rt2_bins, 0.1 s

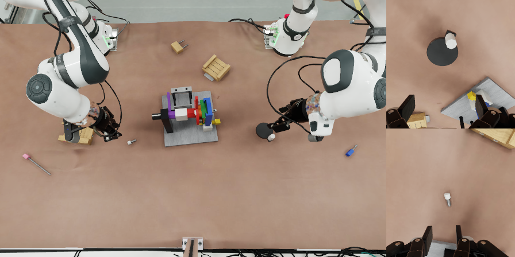R 555 -285 175, -4 15 -99, -95 -30 0, 38. L 514 333 185, -19 -38 -90, 76 -64 11, 89. Camera 827 30 932, -34 -2 -94, 0 100 -2

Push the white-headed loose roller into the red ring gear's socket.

0 128 126 118 126 127 130 146 128 129 120 135 126 123 2
